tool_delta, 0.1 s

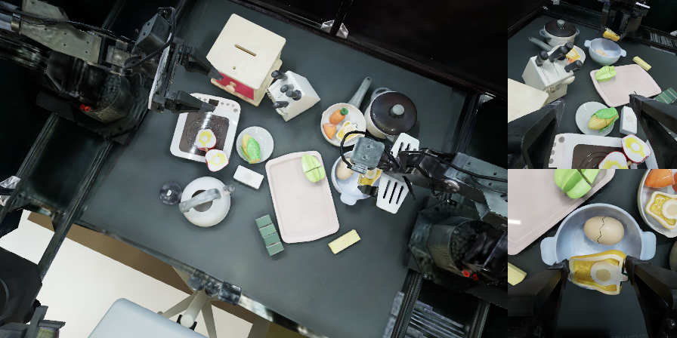R 257 614 84, -24 96 14, 37 -4 93, 56. L -77 516 236, 93 30 -21, -15 -22 -96, 66. Camera 721, 0 99 16, 100 0 0

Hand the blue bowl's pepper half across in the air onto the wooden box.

R516495490497520492497 L500500500500500500500
